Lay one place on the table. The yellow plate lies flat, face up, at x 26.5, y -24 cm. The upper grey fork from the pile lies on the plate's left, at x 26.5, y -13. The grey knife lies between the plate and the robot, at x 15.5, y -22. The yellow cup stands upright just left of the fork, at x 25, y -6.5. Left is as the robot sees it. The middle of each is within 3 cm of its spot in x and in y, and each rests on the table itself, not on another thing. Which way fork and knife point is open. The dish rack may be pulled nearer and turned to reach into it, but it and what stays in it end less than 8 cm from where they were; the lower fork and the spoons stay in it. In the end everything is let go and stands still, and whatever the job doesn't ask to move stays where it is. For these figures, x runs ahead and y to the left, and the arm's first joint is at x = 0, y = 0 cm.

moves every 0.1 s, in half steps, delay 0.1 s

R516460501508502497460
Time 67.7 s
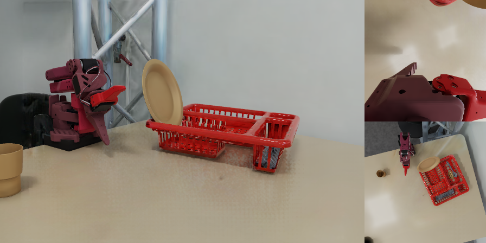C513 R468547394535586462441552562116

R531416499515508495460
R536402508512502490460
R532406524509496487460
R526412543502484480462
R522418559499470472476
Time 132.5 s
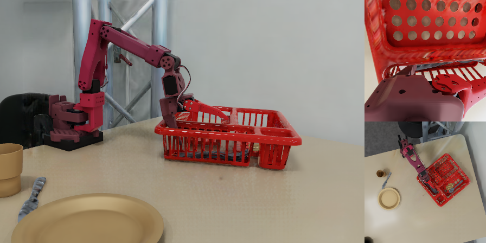C513 R505549403522597493403523511090

R506480497493498478481
R507480498492498473472
R507480498490498469481
R506486497493500475481
R504490498496502480489
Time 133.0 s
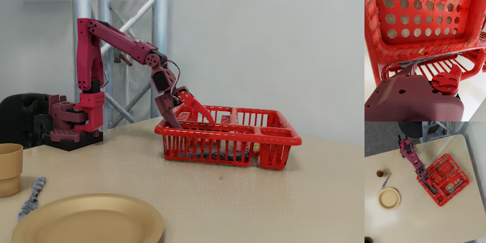C513 R507545403545588488412546507051

R504490498496502480486
R506490500498502479490
R510490498497504473476
R511488497497506468480
R511490497499506472478
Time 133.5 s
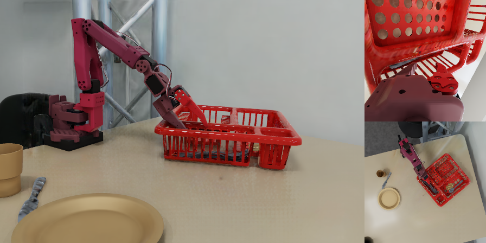C513 R510542402564575483425565505024

R511490497500506476487
R508494497502504483488
R504498498501504490495
R496490502501502493500
R490482502500502494500
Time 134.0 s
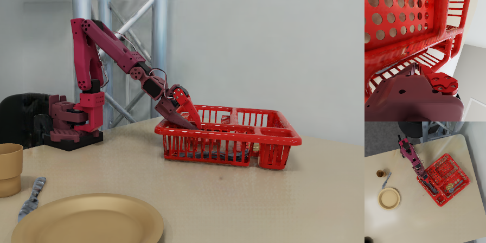C513 R512540401576562480438578507000

R487448505498502487500
R482426508496500483500
R485416505495500479500
R490416502495502479500
R496448502498500487500
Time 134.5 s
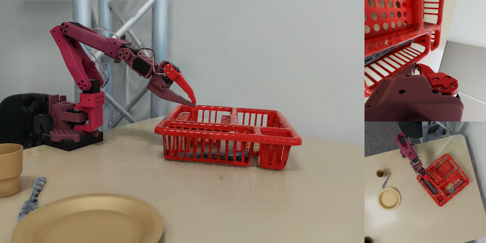C513 R509525402584550478450586504000

R500480500
hold
hold
hold
hold
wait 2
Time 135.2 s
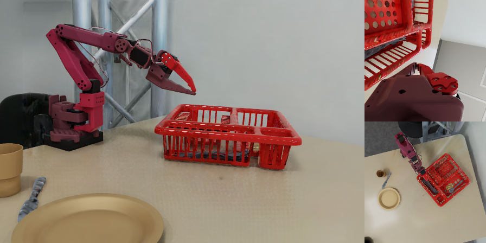C513 R509520402586547478453588503000

R497506500503500514514
R493514499507500528513
R493518499507500531524
R493522499507500534516
R493522499506500535522
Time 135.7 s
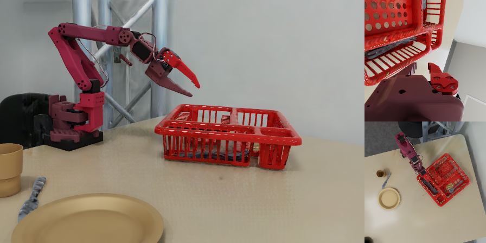C513 R507522403576562480438578507021

R494522497506498532515
R493522496507500534522
R491522498506498535516
R491522498507498534523
R491522498507498534516
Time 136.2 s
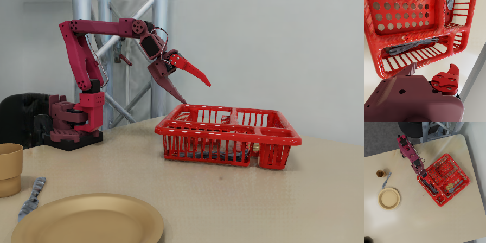C513 R505527403553583485418555512053

R493522496507498534522
R493522496507498534515
R493522499509496535523
R491520498509496535516
R491520498508498532523
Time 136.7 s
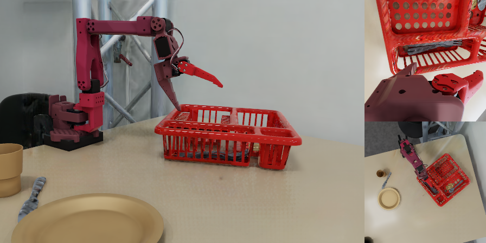C513 R503532402526596492405527514086

R491522498508498532515
R493544499507498528519
R494566497507498522513
R493564499505498518508
R486536501503498511500
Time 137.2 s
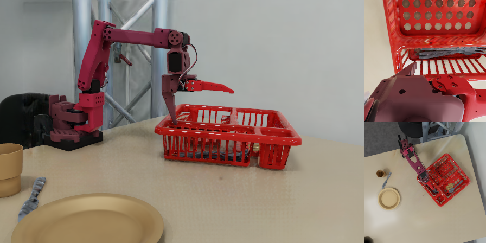C513 R502541402503600498401503515114

R480514501
R475504504500504500500
R473502508500508500500
R472502510500510500500
R469504513501512501500
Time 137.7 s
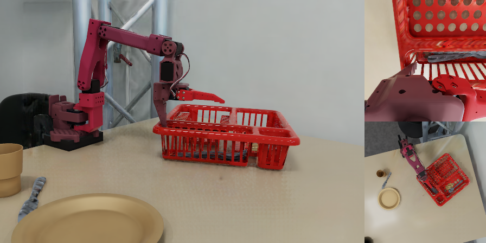C513 R496544403500600499402500517115

R470504515501512501500
R472504515501512501500
R471504517501512501500
R471504517501512501500
R472504518501510501500
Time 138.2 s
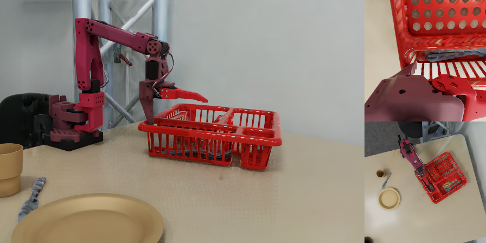C513 R489544406499600499405500530115

R472504518501510501500
R486498512
R503492506
R512468508
R510448512
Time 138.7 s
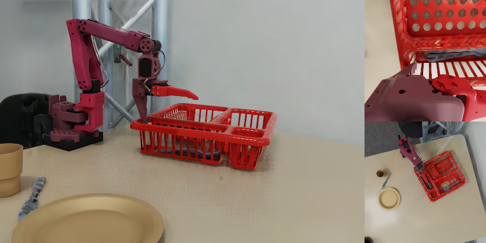C513 R486542409500600499407500536115

R511468518
R509492519500500497500
R505500518
R505500515
R505500515500498500500
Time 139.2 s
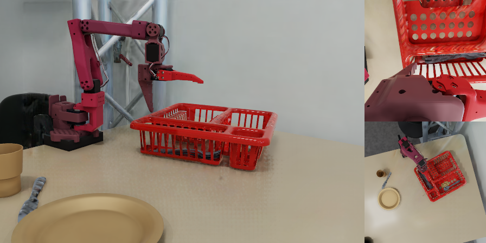C513 R488536413502600499407502536115

R505502515500498500500
R505500515
R503500511
R500502506
R500504503
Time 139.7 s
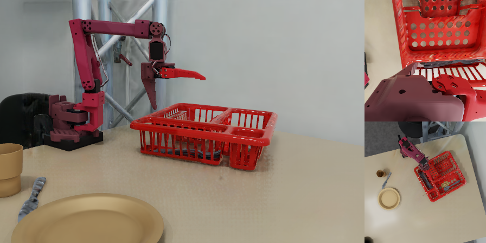C513 R490535416503600499407504536115

R499504501
R499504501
R499504501
hold
hold
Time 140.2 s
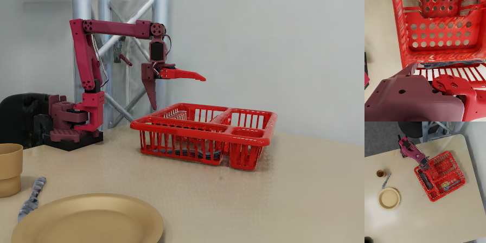C513 R490535416503600499407503535115

hold
R496510478500490503500
R495518452500480506500
R495542461502488513500
R498560482502498515500
R497548492502500513500
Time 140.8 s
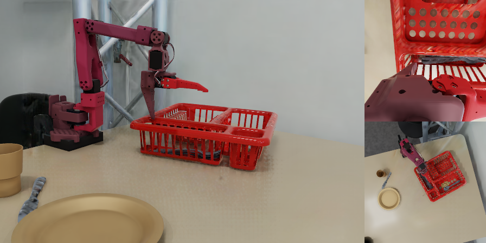C513 R489541411496600500404497528115

R497540494502500507500
R501538496
R498536496
R500528497
R498520496
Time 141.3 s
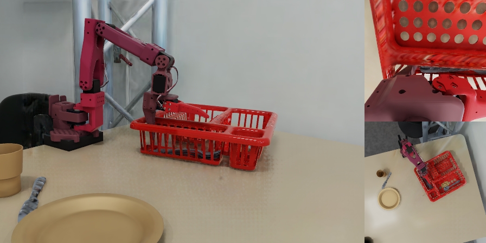C513 R490551410492600501404492528115

R501516496
R501516496500498497500
R501516496500498494500
R500512497
R500510497498500496500
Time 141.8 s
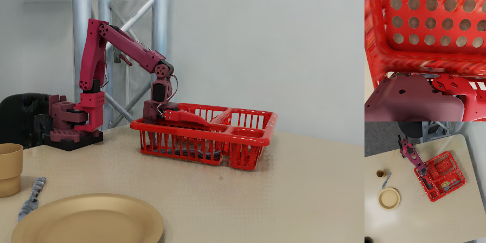C513 R490555410494600500404494528115

R504508496498500490500
R503504497498498487500
R504500496496500483500
R501500496496500483500
R501502496496498483500
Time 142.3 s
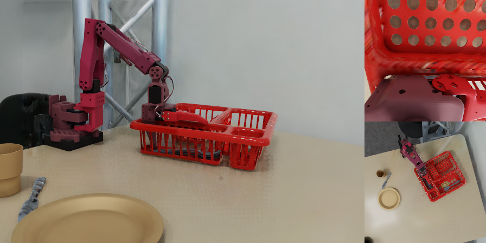C513 R491556409504600498404504528115

R501502496498500490500
R501502496
R501504496
R501504496
R501502496
R501502496
R500504497
R500504497
R503502494
R505502494499498499500
R505500494
R505500494500496500500
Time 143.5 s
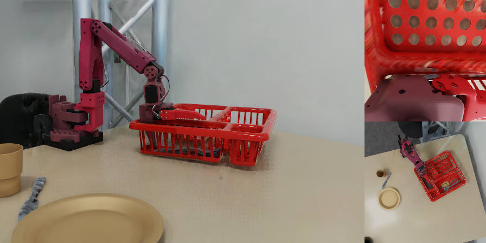C513 R491555409509600497404509527115

R504498493
R505498494
R505496494499498499500
R505492494
R507488493498496493500
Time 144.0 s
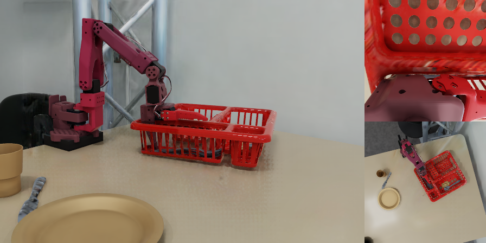C513 R492556409508600497404508526115

R508486494497496489500
R510482495497496486500
R513480495495496485500
R511480494495498482495
R514476494495498479495
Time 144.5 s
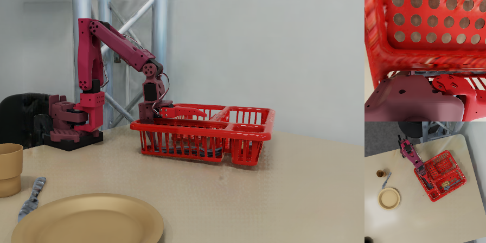C513 R492554408512599496404512524115

R514474494493498478486
R514474494493498475489
R515476492492500473479
R517476494493500472484
R517474494492500471474
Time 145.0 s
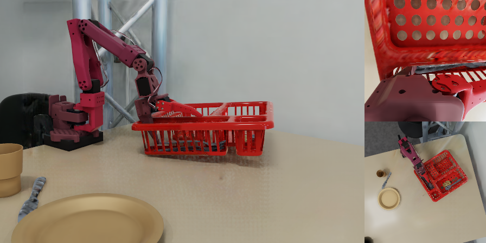C513 R493550408527596493407528523093

R514472494492500471481
R517472494491500465471
R520474494488498462479
R519476491490498464471
R518478492489498465480
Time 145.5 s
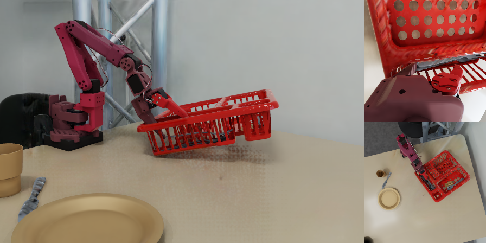C513 R496546407550586488417552520051

R518480492490500466470
R514484494492500471479
R507494495494500480477
R507500495495500485486
R504500496497500492487
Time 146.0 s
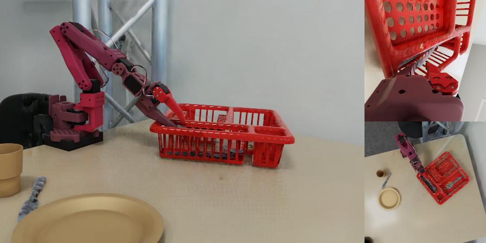C513 R502540405574564482437577514009

R500502497498500496495
R494490500497500494500
R489480500497500494500
R485448502497500486500
R483424504495500482497
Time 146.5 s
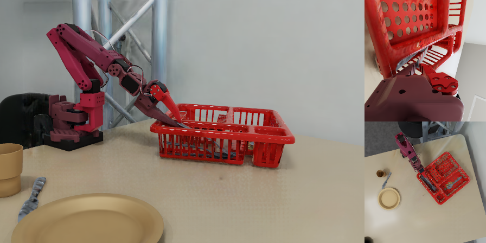C513 R501536406579559481442581513003

R489410503492500476498
R494406500492500473498
R499440499495500482498
R499478499497500494498
R497494500
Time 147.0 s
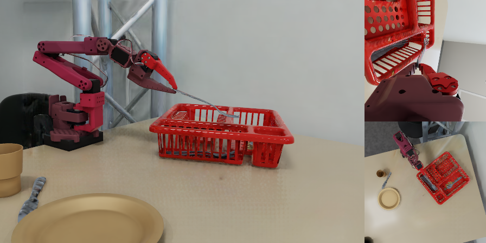C513 R499521406586547480454588511003

R499494499
R500494500
R500494500
R499494499
R499496499
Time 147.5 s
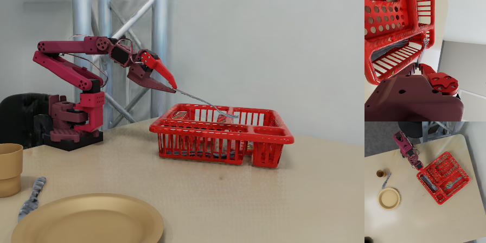C513 R499520406586547480454588511003

hold
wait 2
R495504471475504501498
R486508441448508504498
R477520433442512512498
R472530433446512521498
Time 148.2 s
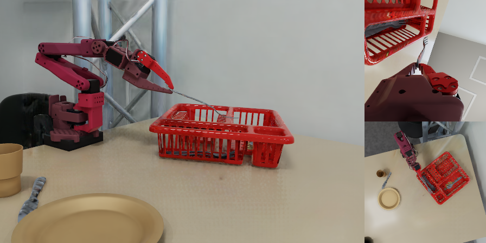C513 R497520398584542466452587489003

R469542433450514528498
R466552436455512534498
R461562439462512544498
R455562442465512547498
R455568451472510545498
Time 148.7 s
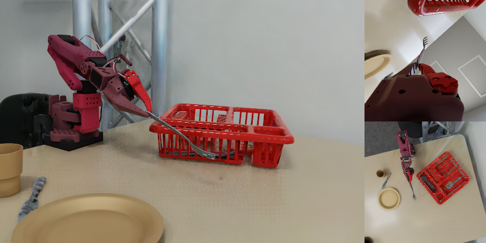C513 R489530380568539438429556458003

R456576459479508543498
R474578481494504530498
R492578500508500515498
R496582510515498514498
R494590516518496516498
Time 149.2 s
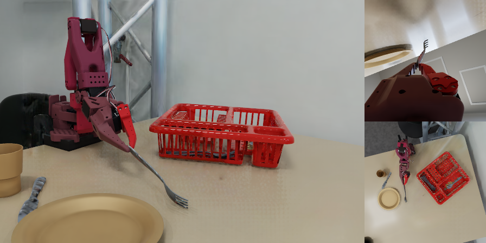C513 R484544371558539428418533452003

R492564514515498514514
R491536516513500509510
R486512503507504504506
R480504492504510501500
R474500490506512503500
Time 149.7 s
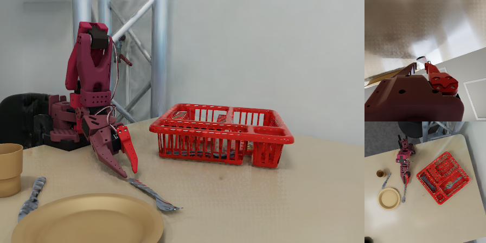C513 R482554372554548431416531456012

R476498491507512504500
R483470501512508508514
R488466510514502508514
R492454512512502508509
R491464513514502508500
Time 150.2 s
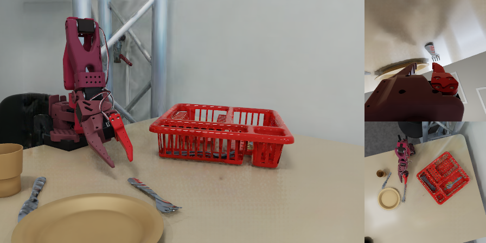C513 R477548371545558432411528465024

R496478504
hold
R499504504
R500504503
R497504503
R497504503
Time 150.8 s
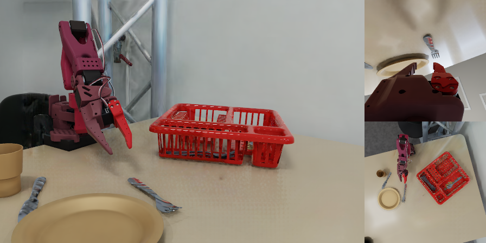C513 R477544372544561434410527466025

hold
hold
hold
R532478521518496492500
R563454544537492483500
R576432551533492479500
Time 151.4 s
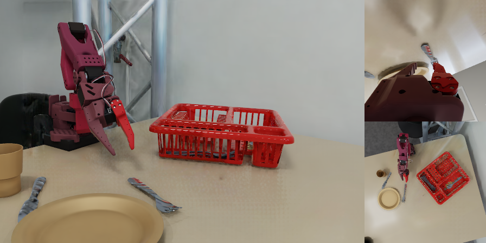C513 R479544376544569443410533470025

R569440558536492484500
R565448568539494490500
R560458577542496495500
R555478585543496504500
R553490590540498507500
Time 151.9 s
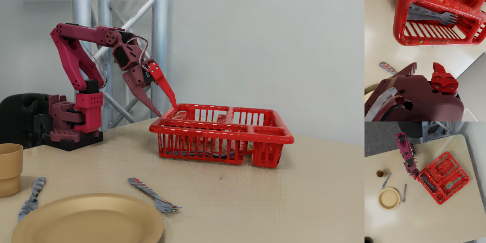C513 R496531394552581473415550483025

R542502593537500513505
R535506598533502517505
R521510601529504521500
R513510604525504523500
R503510603519504523500
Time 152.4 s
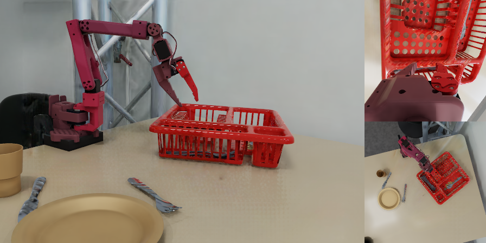C513 R504532420539592500408539502029

R493512602515504525500
R483512601511506526500
R476510600505508527500
R467510598501508525500
R459510595497508524500
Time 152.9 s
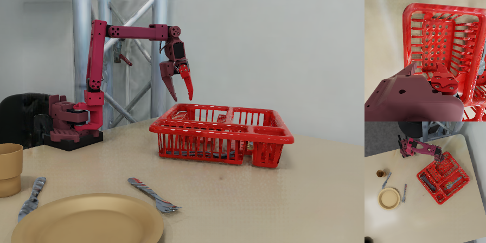C513 R500534446516599507402515513029

R477506555498502511500
R496504516
hold
hold
R501528501493502510500
R500554500487502518500
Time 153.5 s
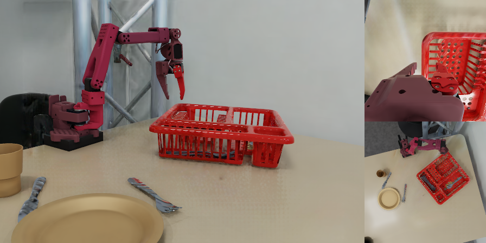C513 R495536456507600504401506514029

R503544500491500513495
R508522500499500501495
R511510500501502499484
R511506500500502500486
R508504500500500500485
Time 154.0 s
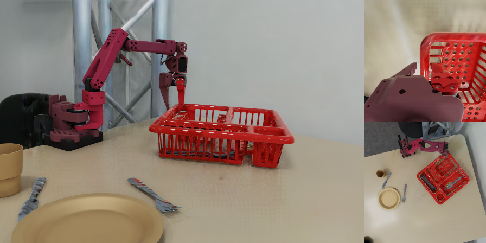C513 R496543455499600499401500515018

R504502501500498500491
R497500494500492500492
R491500489500488500492
R480500474500476500490
R473500464500464500490
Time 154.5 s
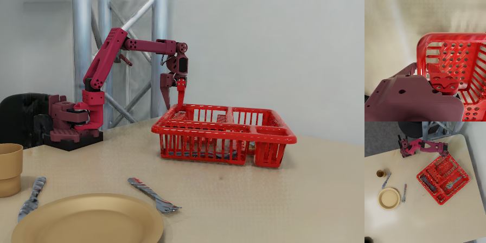C513 R495544453500600499400500509015

R473500459500462500490
R474500457500464500490
R477500457500464500490
R481500456500464500490
R485500454500464500490
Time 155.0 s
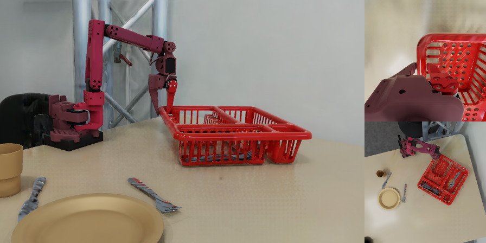C513 R489543441499600499403499476015

R489500452500464500490
R492500452500462500490
R495500452501464499490
R499500453501464499490
R502500450501464499490
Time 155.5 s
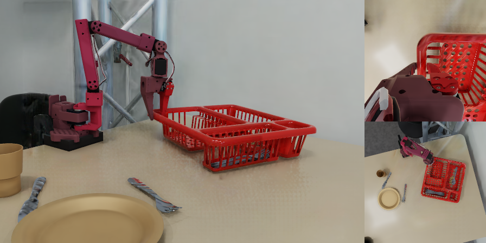C513 R487544428498600499417498445015

R508498450501464499490
R509500451500466500490
R512500451500466500490
R515500457500468500490
R512500473500480500490
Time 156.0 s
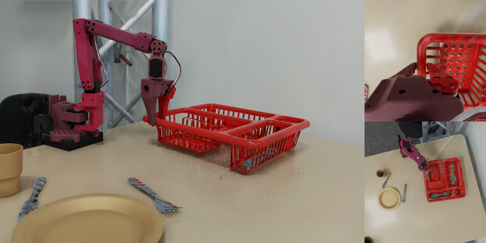C513 R489544415498600499439498420015

R512500478499484499490
R513500477499482499490
R513500480500484500490
R511500483500486500490
R508500486500488500490
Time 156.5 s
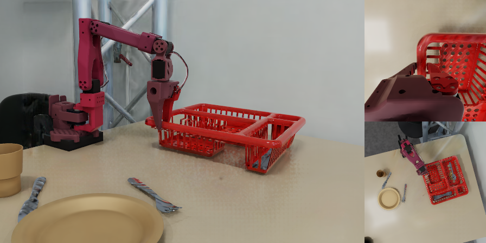C513 R492544409499600499452499412015

R505500491500492500490
R505500491500492500490
R507500490500490500490
R508500488500488500490
R505500494500492500490
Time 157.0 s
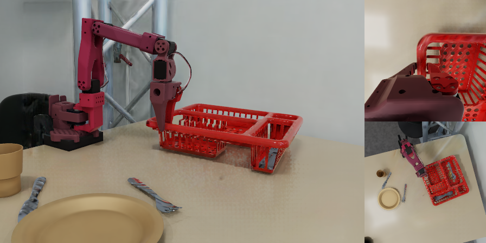C513 R493544406500600499459499409015

hold
hold
hold
hold
R500500497500498500514
R500500494500498500508
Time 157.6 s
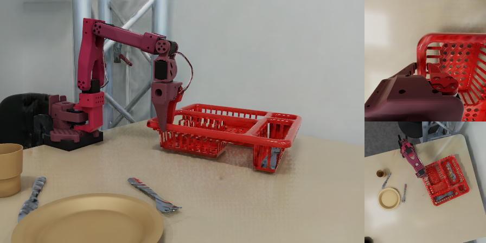C513 R493544406500600499461499408016

R497490492501500501515
R495480490501500501509
R500458494500502497508
R503440497498502496500
R491460454497526492500
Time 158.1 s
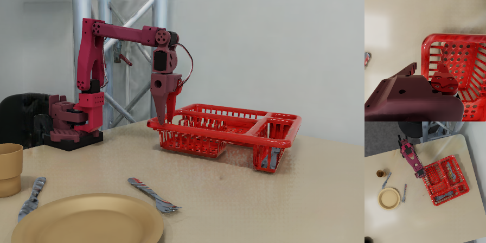C513 R493538405497600500462499407032

R475486409495550490500
R459496397495556493500
R451498403495556493500
R438500413494556495500
R427502422496554496500
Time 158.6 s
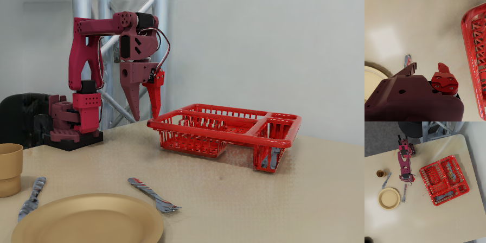C513 R483534383502600497426499433033

R419502428494554497500
R415504433494554497500
R410506442496552499500
R406506446494552497500
R401508458493552499500
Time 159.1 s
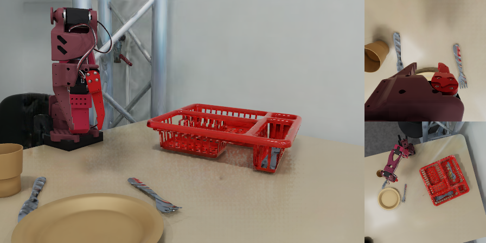C513 R461535366501600492403499476033

R397508470494550500500
R392508485494550500500
R392508493494550500500
R438506500497528500500
R483502498497506500500
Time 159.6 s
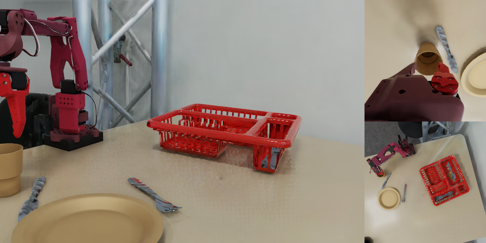C513 R435536360497599489402499520033

hold
hold
hold
R498530493
R498556490
R500552500507500498500
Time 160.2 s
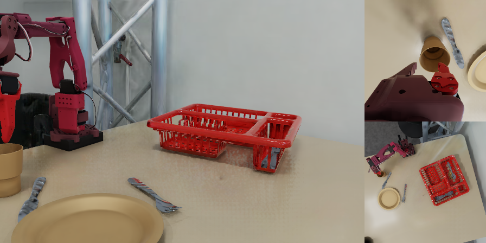C513 R433539358496599484402499522033

R506528500504500498483
R508518497501498499483
R510512501503496500480
R510506501503496500489
R506504500501498499487
